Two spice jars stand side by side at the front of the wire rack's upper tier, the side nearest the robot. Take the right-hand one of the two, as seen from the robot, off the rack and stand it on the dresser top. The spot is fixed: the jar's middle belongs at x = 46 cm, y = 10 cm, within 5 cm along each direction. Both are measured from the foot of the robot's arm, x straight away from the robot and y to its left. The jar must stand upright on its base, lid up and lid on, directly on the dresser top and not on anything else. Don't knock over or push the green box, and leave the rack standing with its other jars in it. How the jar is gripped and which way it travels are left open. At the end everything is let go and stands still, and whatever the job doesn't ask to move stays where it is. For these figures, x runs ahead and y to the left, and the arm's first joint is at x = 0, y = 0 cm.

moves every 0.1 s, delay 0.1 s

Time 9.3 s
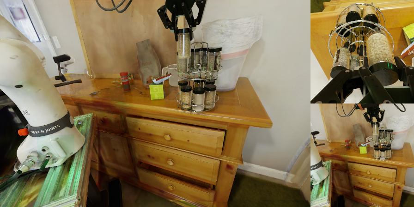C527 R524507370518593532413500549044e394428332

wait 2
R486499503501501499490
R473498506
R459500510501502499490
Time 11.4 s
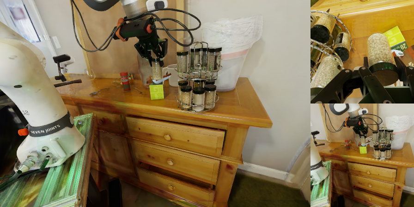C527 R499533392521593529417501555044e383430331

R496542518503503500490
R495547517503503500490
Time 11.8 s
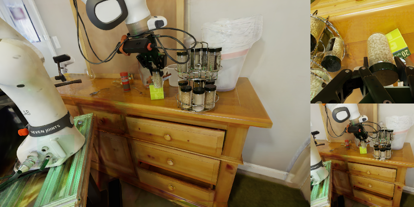C527 R499544396521594529418501557044e391427335

R497534505503501499490
R497531502503500499490
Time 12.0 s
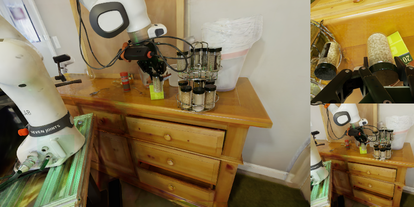C527 R499550397521593529419500558044e397427337

R497528501
R497524500
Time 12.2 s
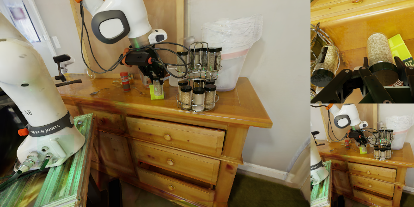C527 R499553397520593529419499558044e399426338

R497518500
R497515500
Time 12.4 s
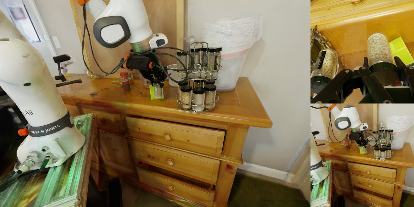C527 R499556397520593529419499558044e402426339

R496513499
R496513499
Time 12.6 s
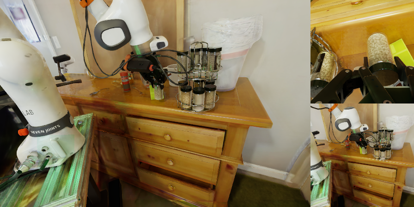C527 R499557397520593530419499558044e404426340

R496513498
R496514498
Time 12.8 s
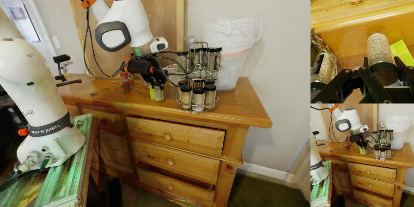C527 R499558398520593530418499558044e405426341

R496513497
R496510497
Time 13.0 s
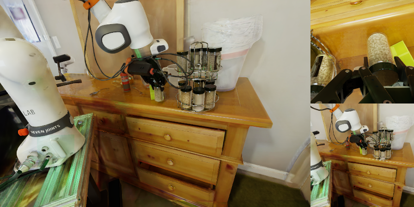C527 R499560398520593530418498558044e406426341

R496507497
R496505497
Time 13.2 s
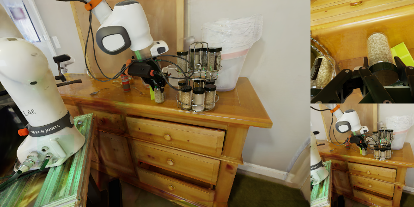C527 R499561398520593530418499558044e407426342

R496503498
R496503498
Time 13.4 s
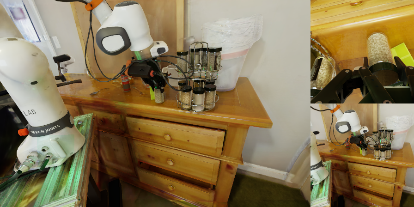C527 R499561397521593531418499558044e408426342

R496502498
R497501499
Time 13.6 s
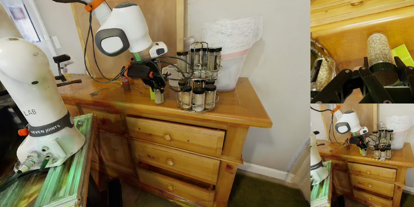C527 R498562397521593531418500558044e408426342

R498500499
R498500499
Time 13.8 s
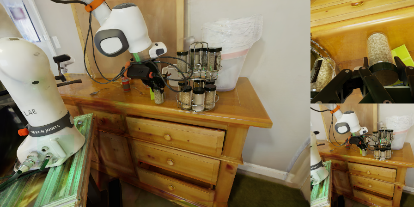C527 R498562397522593531418500558044e408426342

R498500499
R498500499
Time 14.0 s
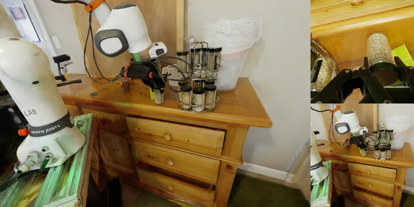C527 R498562397522593531419500558044e408426341

R498500499
R498500499
R498500499
R498500500
R498500500
R498500500
R498500500
R498500501500500500518
R499500501500500500518
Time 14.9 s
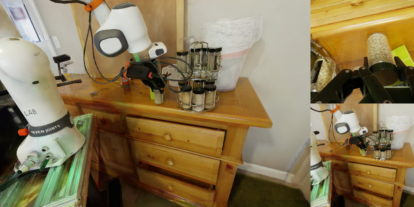C527 R498562397522593531419500558044e408426341

R499500501500500500518
R500499501500500500513
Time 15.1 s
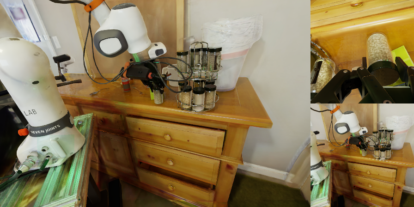C527 R497562396521593531418499558061e408426341

R502497502
R504496503
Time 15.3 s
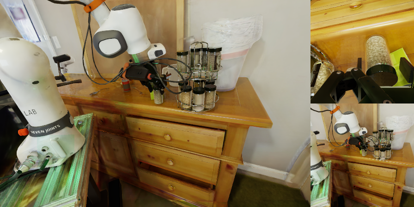C527 R497563396521593531418499558062e408426341

R504496502
R503496502
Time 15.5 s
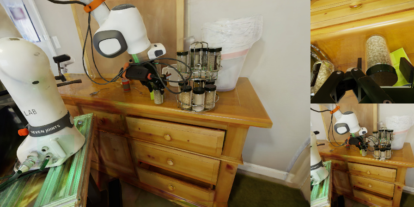C527 R497562396521593531418499558062e407426341

R503497502
R503498501
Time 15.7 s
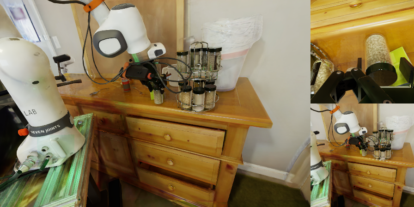C527 R497562397521593531418499558062e407426341

R503499500
R500489496
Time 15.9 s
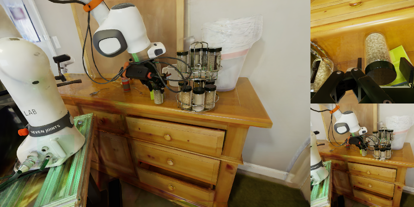C527 R497561397522592531418500558062e407426341

R497479492
R491462485
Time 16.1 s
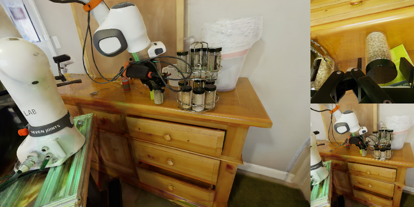C527 R498560397522593531418500557062e405426340

R485448479
R482447477
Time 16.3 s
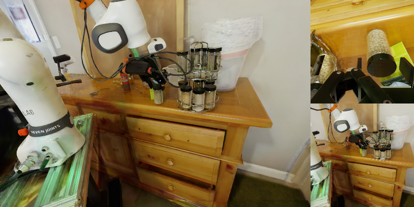C527 R497554395521593530418500557062e398427337

R480452477
R482471483
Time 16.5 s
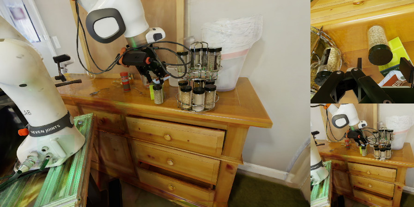C527 R496545393522592532418500557062e389428333

R485489489
R489503493
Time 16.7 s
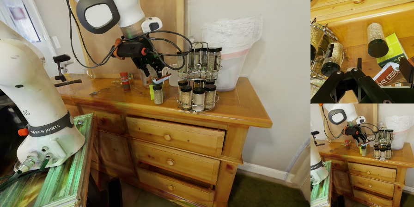C527 R495540391523591533418500557062e382430329

R492509495497501502500
R494510495497501502500
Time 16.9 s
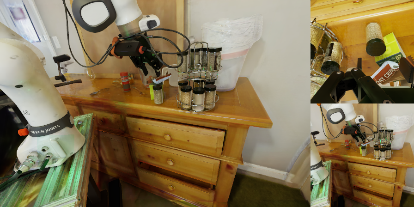C527 R494540391523592533418500557062e381431329

R496507496497501502500
R499504497
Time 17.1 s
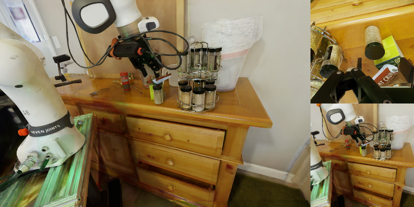C527 R492542390522592532418500558062e381431329

R501502498
hold
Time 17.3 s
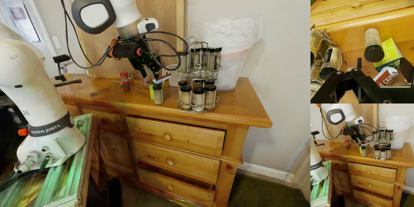C527 R492542390522593531419500558062e381431329

hold
hold
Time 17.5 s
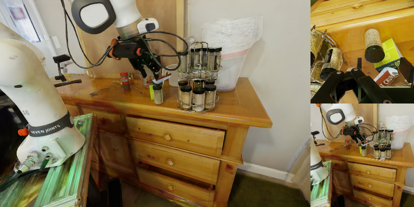C527 R492542390521593531419500558062e381431329

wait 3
R502499501
R502499501
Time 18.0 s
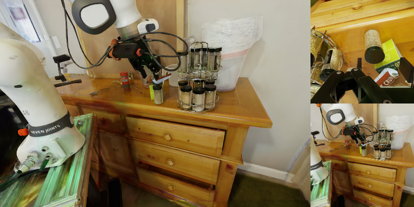C527 R492543390521593530419500558062e381430329

R502498501
hold
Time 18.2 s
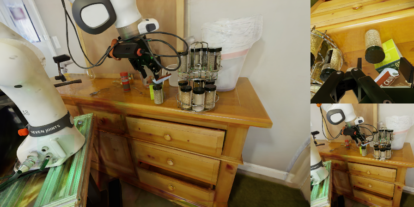C527 R492542390521593530419500558062e381430329

hold
hold
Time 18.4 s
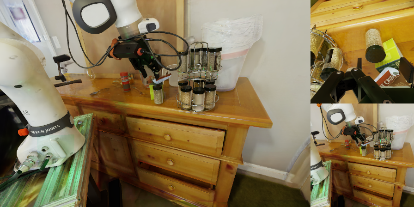C527 R493542390522593530419500558062e381430329

hold
hold
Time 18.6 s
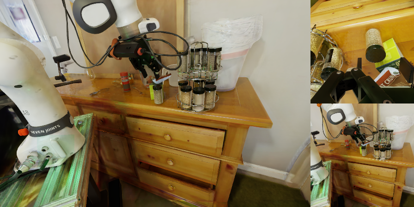C527 R493542390521593530419500558062e381430329

hold
hold
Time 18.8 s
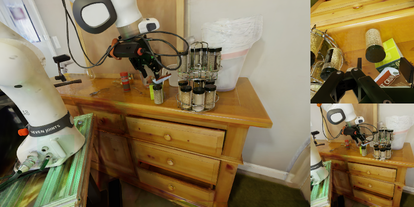C527 R493542390521593530419500558062e381430329

hold
hold
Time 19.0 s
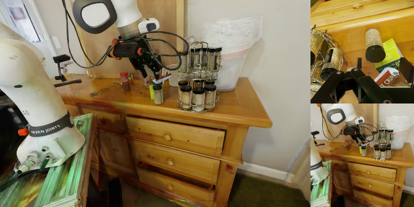C527 R493542390521593530419500558062e381430329

hold
hold
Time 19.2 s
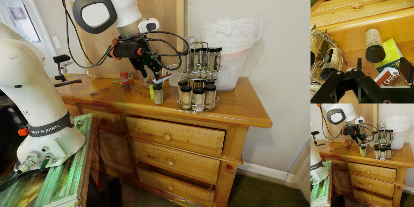C527 R493542390521593530419500558062e381430329

hold
hold
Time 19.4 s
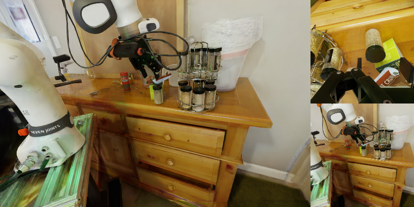C527 R493542390521593530419500558062e381430329

hold
hold
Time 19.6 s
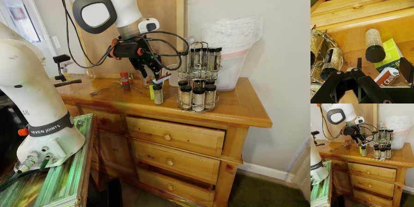C527 R493542390521593530419500558062e381430329

done
